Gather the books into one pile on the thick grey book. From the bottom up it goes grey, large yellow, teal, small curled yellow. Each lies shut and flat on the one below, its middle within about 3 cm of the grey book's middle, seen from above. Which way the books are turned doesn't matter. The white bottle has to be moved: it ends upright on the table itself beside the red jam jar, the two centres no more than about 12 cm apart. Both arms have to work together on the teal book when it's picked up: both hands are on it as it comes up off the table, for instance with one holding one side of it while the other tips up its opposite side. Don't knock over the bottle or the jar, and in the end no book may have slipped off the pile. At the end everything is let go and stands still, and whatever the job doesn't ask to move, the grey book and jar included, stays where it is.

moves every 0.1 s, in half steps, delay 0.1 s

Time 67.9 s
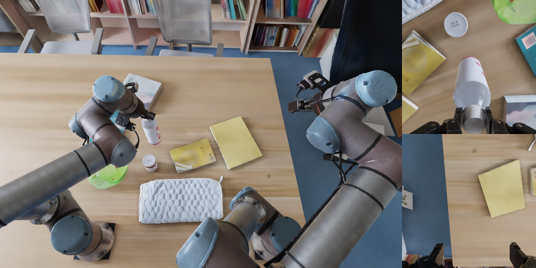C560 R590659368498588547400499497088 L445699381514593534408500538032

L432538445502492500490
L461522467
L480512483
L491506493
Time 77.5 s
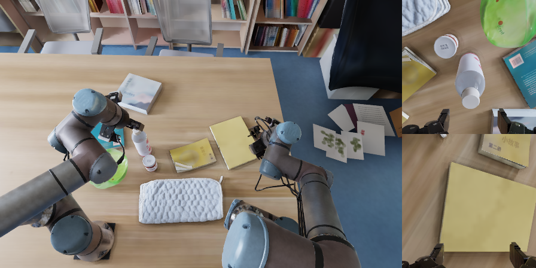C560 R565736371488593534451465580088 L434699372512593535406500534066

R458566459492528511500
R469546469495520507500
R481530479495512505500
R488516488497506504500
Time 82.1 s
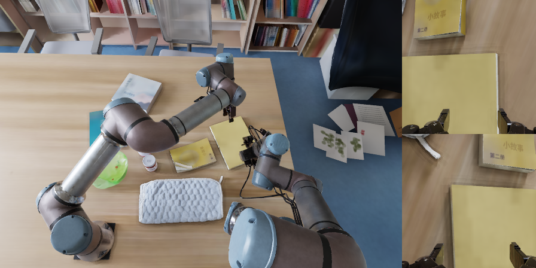C560 R558746365487594532466466588088 L539745414515590460468543584066

hold
R500508502 L500508500
R499516504 L500516500
R499522506 L500522500
R497528504 L500528500
R497530504 L500532500
R497530504 L500532500
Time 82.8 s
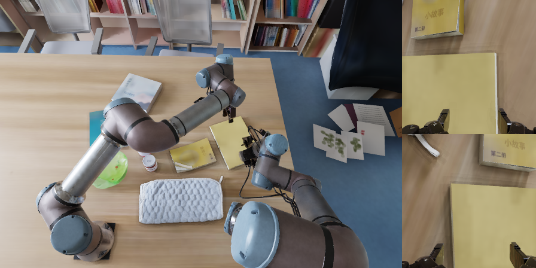C560 R558748365487594532466466588088 L539747414515590460468543584066

R497530504 L500532500
R497528504 L500530498
R497526504 L500528498
R497524504 L500526498
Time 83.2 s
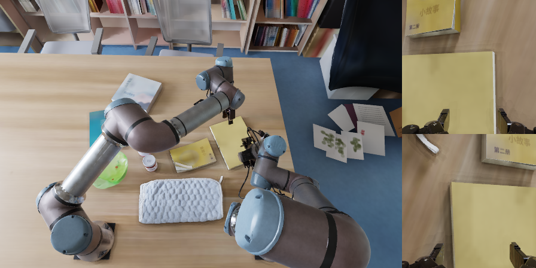C560 R558751366487594532466466588088 L539750414515590460468543584066

R497518504 L500518498
R498516502 L502516498
R498514502 L502514498
R500514500 L502514498
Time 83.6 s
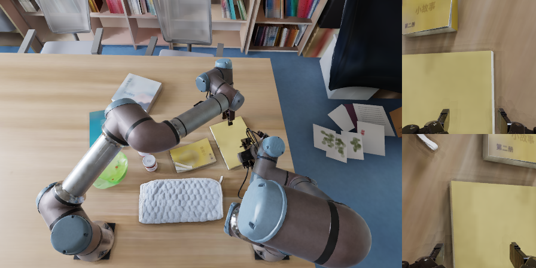C560 R558754366487594532466466588088 L539753414515590460468543584066

R500514500 L502514498
R500514502 L503514496
R500512502 L503514496
R497510504 L503512494
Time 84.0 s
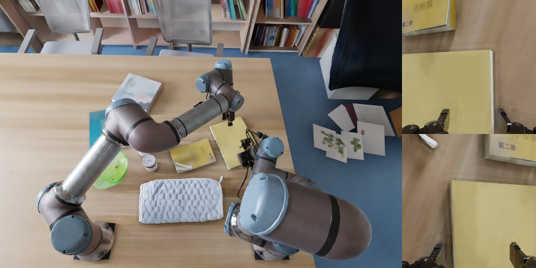C560 R558755366487594532466466588088 L539754414515590460468543584066

R497508504 L503510494
R497508504 L503510492
R497508506 L503508492
R497506504 L503506494
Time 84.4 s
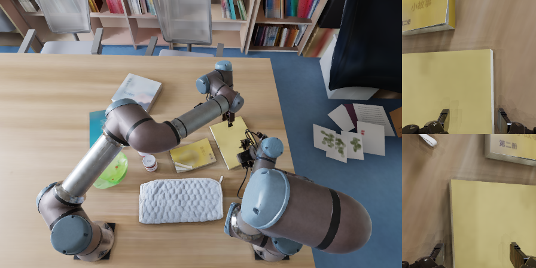C560 R558756367487594531466466588088 L540755413515590460468543584066

R497504506 L503504494
R497504506 L503502492
R499502508 L503502492
R499502506 L503500492
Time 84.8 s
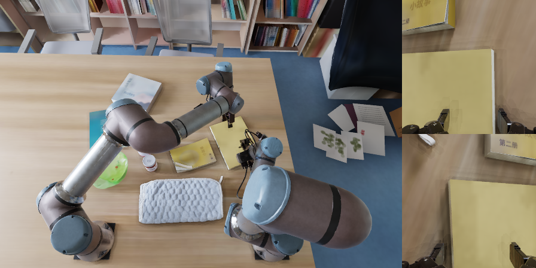C560 R557757367487594531466466588088 L540757413515590460468543584066

R499502508 L505496493
R497500508 L505494493
R497500506 L505494495
R499498506 L505494495
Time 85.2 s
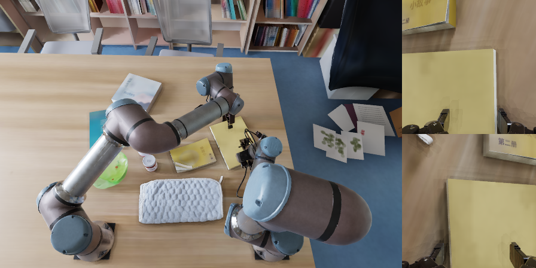C560 R557757368487594531466466588088 L540757412515590460468543584066

R499498506 L505496495
R499498506 L505496493
R499498504 L505496495
L505496495
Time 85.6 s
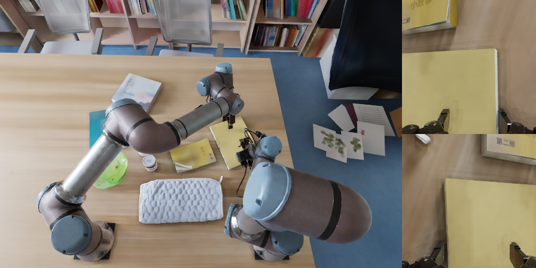C560 R557757369487594532466466588088 L540757411515590460468543584066

L505496495
L505496497
L503494496
L502496498
L502496498
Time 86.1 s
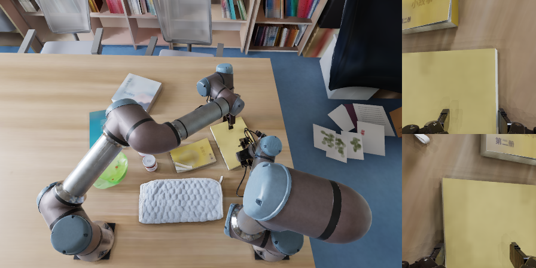C560 R557757369487594532466466588088 L540757411515590460468543584066

L502496500
L502496500
hold
hold
hold
hold
hold
R500500502
L500500498
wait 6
R499498504 L501502496
R499498504 L501502496
R499498504500502500495 L501502496
R499498504500502500495 L501502496
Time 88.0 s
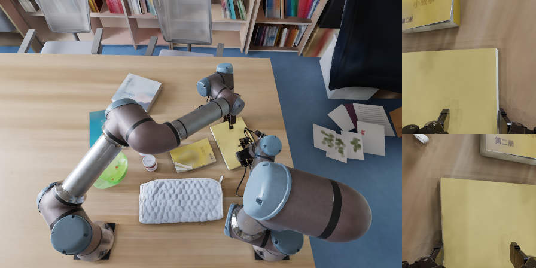C560 R557757369487594531466466588088 L541756411515590460468543585066

R499498504500502500495 L503502496
L503502496
R500496502 L503502494
R505490497 L503502494
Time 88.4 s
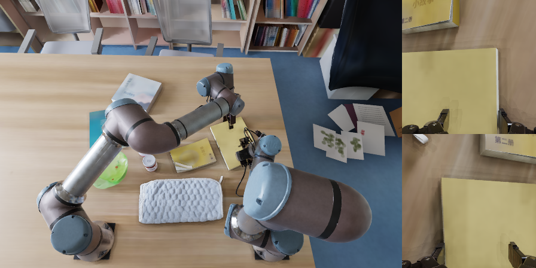C560 R557757369488594531466467588084 L541756411515591461468542585066

R502492498 L503502494
R502492498 L503502494
R502494498 L503502494
L503502494
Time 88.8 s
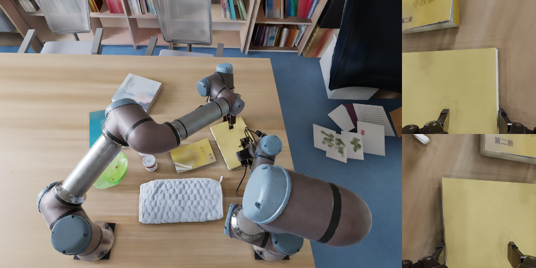C560 R557756369488594531467466588083 L541756411515591461468542585066

L503502496
L503500496
L503500496
R500498502 L503500494
R497498504 L503500492
R497490504 L503492492
R497480506 L503482492
R493464509 L500468498
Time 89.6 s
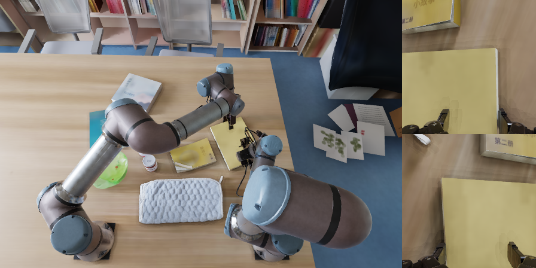C560 R557756368488594531467467588083 L541756410515591460468542585066

R488450510 L494454499
R477442519 L483444507
R466438523 L471440514
R457438530 L463440518
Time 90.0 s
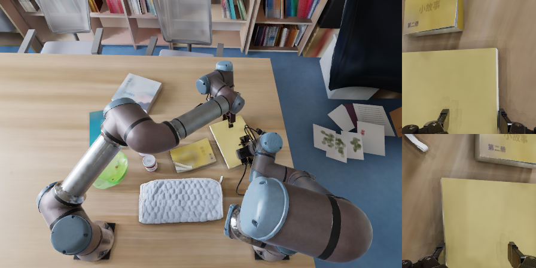C560 R556752369488594531467467588084 L539752411515591461467542585066

R448438532 L454440521
R448442532 L454444523
R448446532 L454448523
R455452529 L460456520
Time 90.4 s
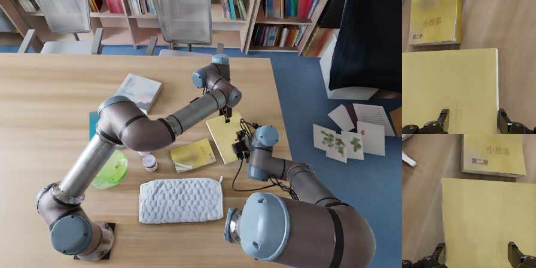C560 R551745372488594530467467588084 L534745414515591461467542585066

R460460524 L465462515
R473470518 L478472509
R482478513 L487482504
R490486511 L494488501
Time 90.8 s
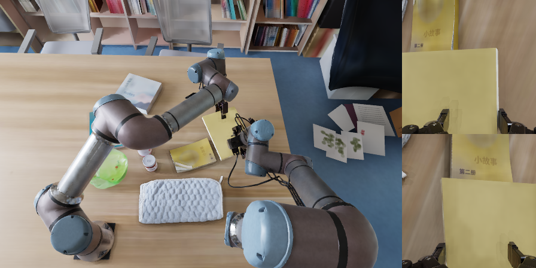C560 R546741375488594531467467588084 L529741417515591460467542585066

R495490507 L500492498
R497492506 L503494496
R497494506 L503496496
R499494506 L503496496
R499494506 L503496494
R488494510 L494496501
R479494517 L483496505
R468494521502498500500 L472496512
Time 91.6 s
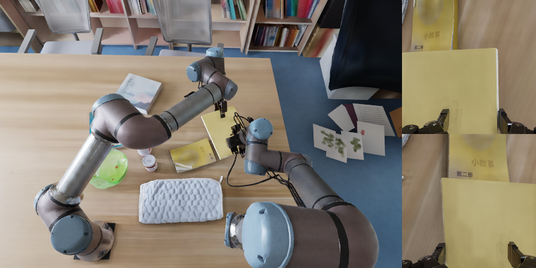C560 R545740375488594531467467588084 L528740417515591461467542585066

R463494527 L465498515500498500500
R466494525 L468498513
R466494525 L466498513
R465494527504496501500 L465498515
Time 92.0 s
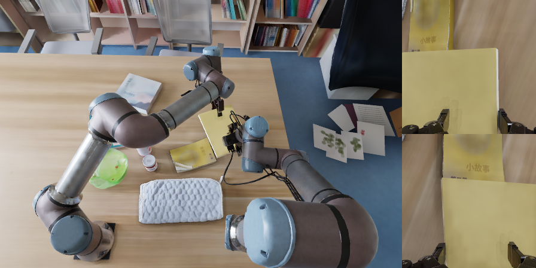C560 R541740377488594530466467588084 L524740419515591461467542584066

R463494527 L463498514498498500500
R463494529 L461498516
R468494525 L468498513498496500500
R468494525502496500500 L466498513
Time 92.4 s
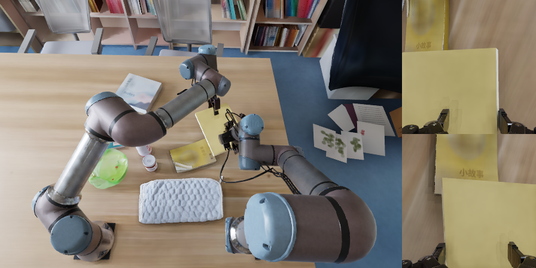C560 R537740380487594531465467588084 L520740421516591461466542584066

R467494527 L464498512500496500500
R465492529502494500500 L461498514500494500500
R463492529502494500500 L461498516
R468492525502494500500 L466498513
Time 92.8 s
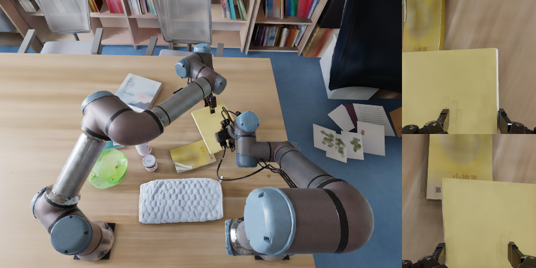C560 R533740382487594530464467587084 L515740424516591461464542583066

R468494525502494500500 L466498513498494500500
R468494525502492500500 L466498513498494500500
R467494527502492500500 L462498512498494498500
R465494529502492500500 L461498514498492498500
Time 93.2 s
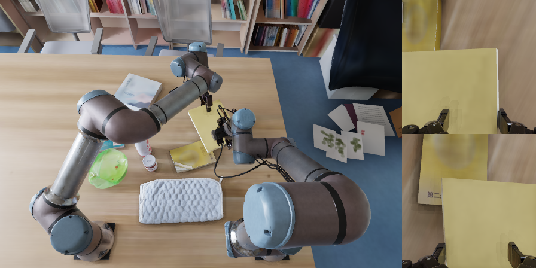C560 R529740385486594530461467586084 L510740426517591462462542583066

R470494526502492500500 L466498511498494498500
R470494526502492500500 L466498511498492498500
R470496526502492500500 L466498511498492500500
R469496528502492500500 L464498512498492500500
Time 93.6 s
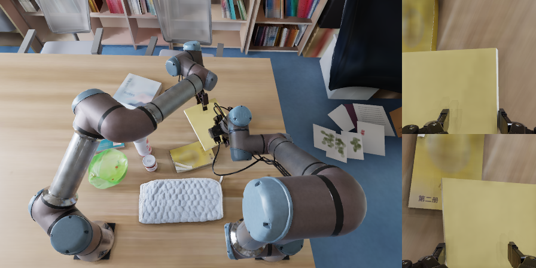C560 R525740388485594530458467585084 L505740428518591462460542581066

R467496527502492500500 L462498512498492500500
R472494524502492500500 L466496511500492500500
R470494526502492500500 L466496511500492500500
R470494526502490500500 L464496510500492498500
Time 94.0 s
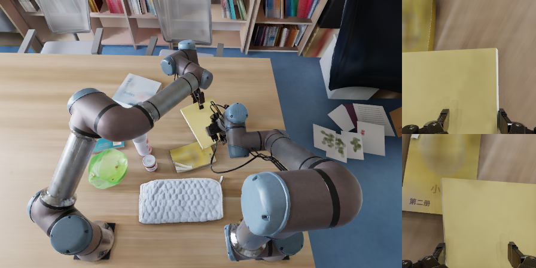C560 R522740390484594529456467583084 L500740430519591463457542580066

R467494527502490500500 L462498512500490498500
R465494527502488500500 L460498512498490498500
R470494524502490502500 L466498509498490500500
R470496526502490502500 L466498509498490500500
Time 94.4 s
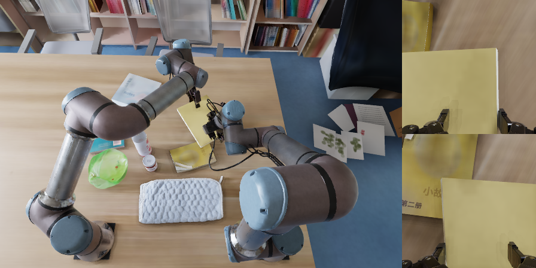C560 R518740393483594529452467581084 L495740431521591464454542578066

R470496526500490502500 L464498510498490500500
R469496528500488500500 L462498510498490500500
R467496529500488500500 L460498512498490498500
R472494526502490500500 L466498509498490498500
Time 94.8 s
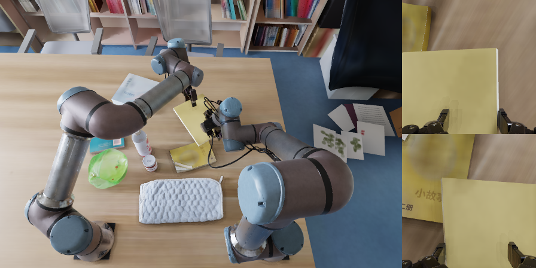C560 R515740395482594528449467579084 L490740433522591465450542576066

R470494526502490500500 L466496509500490498500
R470494526502490500500 L466496509500490498500
R467494527502488502500 L462496510500488500500
R467496529502486502500 L460498512498488500500
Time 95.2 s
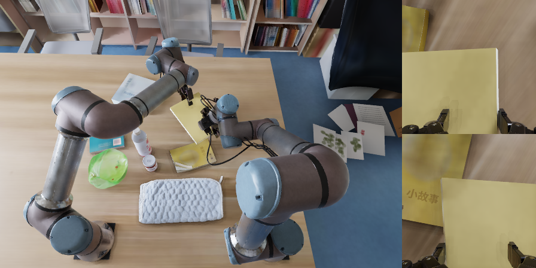C560 R512740398481594527446467577084 L485740435524591466447542574066

R472496526502488502500 L466498509498490500500
R470496526502488500500 L466498509498490498500
R470496526502488500500 L464498508498488498500
R467494527502488500500 L462498510498488498500
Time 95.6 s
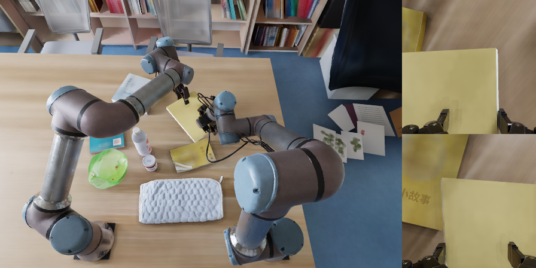C560 R508740401479594526442467574084 L480740436525591467444542571066

R467494529500486500500 L460498510500486498500
R470494526500488502500 L466496509500488498500
R470494526500488502500 L466496509500488500500
R470496526502488502500 L466496509498488500500
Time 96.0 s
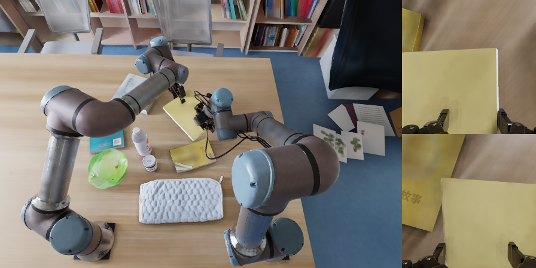C560 R505740404478594525439467572084 L476740437527591468441542569066

R467496527502486502500 L462496510498488500500
R465496529502486500500 L460498510498488498500
R470496526502488500500 L466498509498490498500
R470496526502488500500 L466498509500488498500
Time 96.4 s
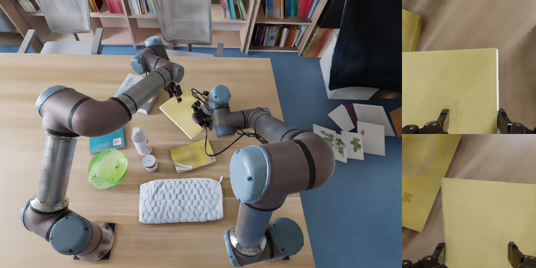C560 R501740407477594524435466568084 L470740439529591470437542565066

R467496527500488500500 L464498508500488498500
R465496529500486502500 L462498510500486498500
R465496531500486502500 L460496510500486498500
R468496525500486502500 L466496509498488498500
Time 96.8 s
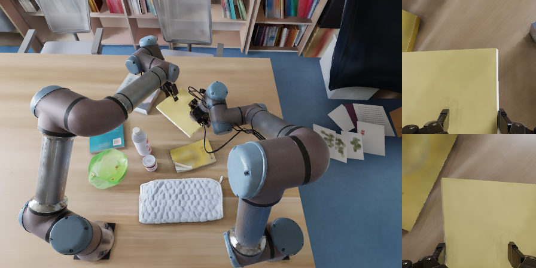C560 R498740410476594523431467565084 L465740440530591471434542562066

R468496525502486502500 L466496509498488500500
R467496527502486500500 L464496508498488500500
R465496529502486500500 L462496510500488500500
R463494531502486500500 L460498510500486498500
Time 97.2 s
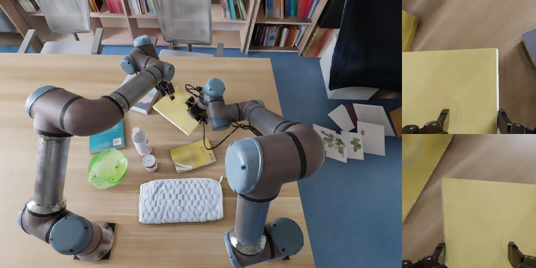C560 R495740413474594521428467561084 L460740442532591473430542558066

R468494525500488502500 L466498509500488498500
R465494527500488502500 L466498509500488498500
R465496527500486502500 L464498510498488498500
R463496529502486502500 L462496510498486498500
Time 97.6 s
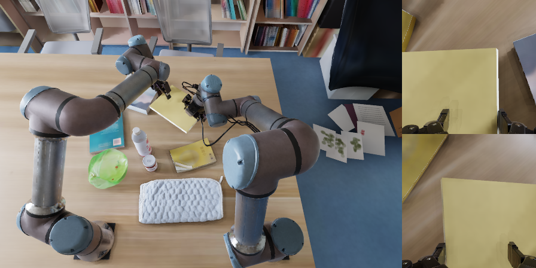C560 R491740416473594520425467557084 L455740443533591475427542555066

R461496530502484502500 L460496512498486498500
R466496525502486500500 L466496509500488498500
R465496527500486500500 L466496511500488498500
R463496527500488500500 L464498510500488498500
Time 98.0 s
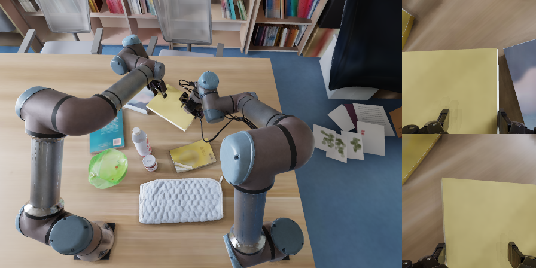C560 R487740420472594519422466553084 L450740444535591476424542550066

R461496528500486502500 L462498510500488500500
R459496530500486502500 L460498512500486500500
R463496527500488502500 L466496511500488500500
R463496527502488502500 L466496511500488498500
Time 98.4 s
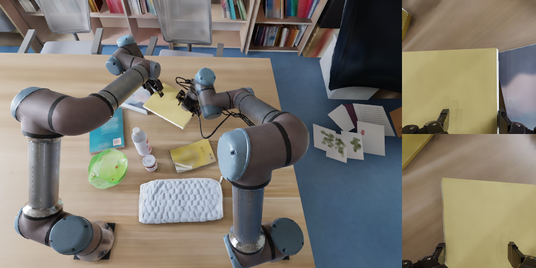C560 R483740423471594517419467549084 L445740446536591478422542546066

R461496526502488502500 L464496510500488498500
R459496528502486502500 L462498512500488498500
R457498530500486500500 L460498512498488498500
R464498525500488500500 L466498511498490498500
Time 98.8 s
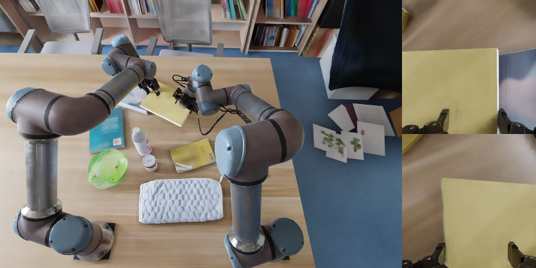C560 R480740426470594516417466545084 L441740447537591480420542543066

R462498524500488500500 L466496511498490498500
R462496524500488502500 L466496511500490498500
R459496526500488502500 L464498512500490498500
R457496528500488502500 L463498514500488498500
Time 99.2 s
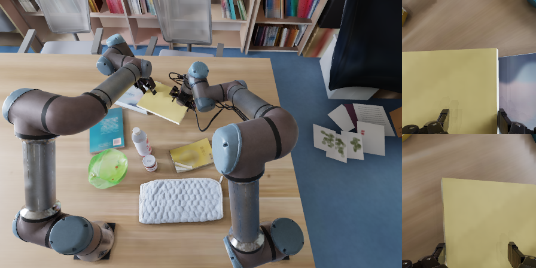C560 R475740429470594514415467541084 L435740448538591482418542539066

R462496524500490502500 L468498511500490500500
R462496524502490502500 L468498513500490500500
R460498524502490500500 L468498513500490500500
R457498526502488500500 L463498514500490498500
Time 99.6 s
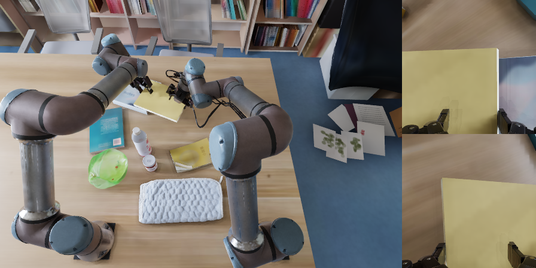C560 R472740432469594513414467537084 L431740450539591483416542535066

R455496527500488500500 L461498516500490498500
R460496524500490502500 L468498513500492498500
R460498524500490502500 L470498513500492498500
R460498524500490502500 L467500515498492498500
